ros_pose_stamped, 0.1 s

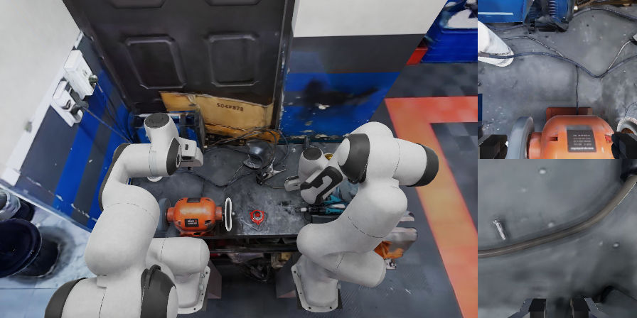R 352 -271 41, -6 -10 -99, 18 -98 9, 18. L 322 267 319, -1 2 -100, 0 -100 -2, 78. Camera -143 24 1181, 50 1 -87, -1 -100 -2
right_pose: {position: {x: 0.3524, y: -0.2708, z: 0.0414}, orientation: {x: 0.994, y: 0.086, z: -0.037, w: 0.049}}
right_gripper: {position: 0.0175}
left_pose: {position: {x: 0.3221, y: 0.2667, z: 0.3189}, orientation: {x: -1.000, y: 0.001, z: 0.004, w: 0.009}}
left_gripper: {position: 0.0780}

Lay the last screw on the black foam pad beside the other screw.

right_pose: {position: {x: 0.3953, y: -0.2222, z: 0.0438}, orientation: {x: 0.984, y: 0.176, z: -0.012, w: 0.020}}
right_gripper: {position: 0.0171}
